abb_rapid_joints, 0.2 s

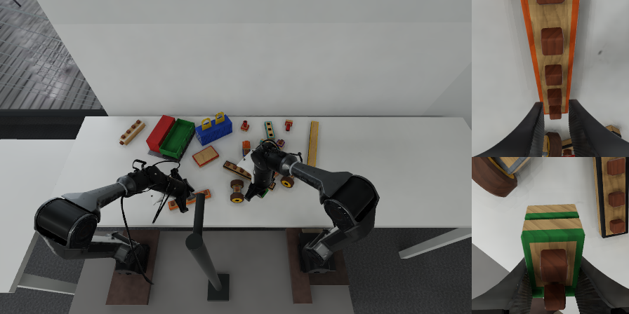R joints 42 90 -57 -1 64 -10, 199 -132 97, -1 -5 -100, 78 -63 2, 31. L joints -23 79 -31 -43 32 -102, 206 121 56, 18 -45 -88, 94 34 2, 19. Camera -175 -37 889, 54 0 -84, 0 -100 0
T_ROB_R: MoveAbsJ [41.6,90.0,-56.6,-1.5,63.6,-9.9], vmax, fine, tool0;
T_ROB_R: g_MoveTo 30.9;
T_ROB_L: MoveAbsJ [-23.4,79.1,-31.4,-42.8,31.8,-101.7], vmax, fine, tool0;
T_ROB_L: g_MoveTo 18.5;

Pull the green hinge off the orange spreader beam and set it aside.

T_ROB_R: MoveAbsJ [41.1,91.5,-52.7,-5.6,62.9,-20.7], vmax, fine, tool0;
T_ROB_R: g_MoveTo 0.0;
T_ROB_L: g_MoveTo 18.0;
